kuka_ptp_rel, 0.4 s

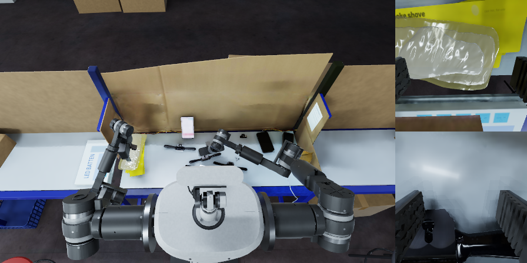R joints -45 89 26 -78 22 81 48, 525 -33 28, 41 10 -91, 25 -97 0, 56. L joints 49 79 -65 -91 -29 124 60, 474 426 114, -2 1 -100, -100 1 2, 80. Camera -171 21 1281, 56 1 -83, -1 -100 -2

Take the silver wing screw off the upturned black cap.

R: PTP_REL {A1 0.01, A2 -0.11, A3 0.13, A4 -0.44, A5 0.03, A6 0.38, A7 0.00}
R: GRIP(54.4)
